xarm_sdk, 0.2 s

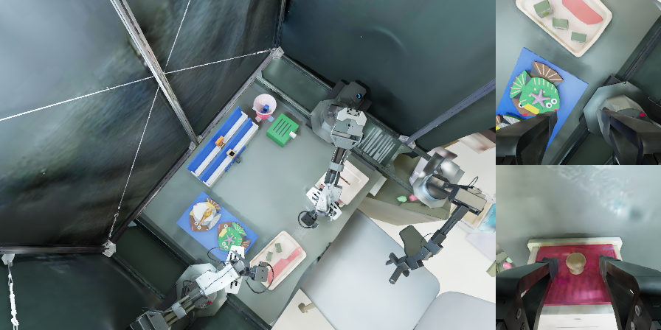R -177 -154 65, -2 -39 -92, 100 -9 1, 44. L -44 296 232, -1 0 -100, -51 86 0, 52. Camera -40 195 1511, 14 -17 -97, -78 -62 -1
right.set_servo_cartesian([-177.1, -154.4, 65.2, 179.1, 23.2, 84.3])
right.set_gripper_position(618)
left.set_servo_cartesian([-43.8, 295.8, 232.2, 179.9, -0.3, -149.4])
left.set_gripper_position(722)

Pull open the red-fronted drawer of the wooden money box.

right.set_servo_cartesian([-180.5, -163.7, 53.2, 179.5, 24.1, 85.2])
right.set_gripper_position(634)
left.set_servo_cartesian([-43.8, 295.6, 232.5, 180.0, -0.4, -149.4])
left.set_gripper_position(731)
